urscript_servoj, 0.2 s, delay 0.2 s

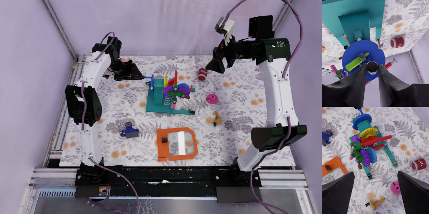R joints 4 95 121 -72 -45 -35, 359 -165 387, 44 75 -49, 87 -50 1, 69. L joints -14 122 116 -71 22 -95, 447 141 179, 19 -41 -89, 97 -7 24, 16. Camera -194 15 965, 51 2 -86, 1 -100 -1
servoj([0.0756, 1.6631, 2.1094, -1.2563, -0.7901, -0.6104]) # right
rq_move(46) # right
servoj([-0.2469, 2.1299, 2.0190, -1.2326, 0.3878, -1.6640]) # left
rq_move(206) # left

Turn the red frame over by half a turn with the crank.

rq_move(44) # right
servoj([-0.2556, 1.9804, 1.7594, -1.1619, 0.3816, -1.6634]) # left
rq_move(255) # left
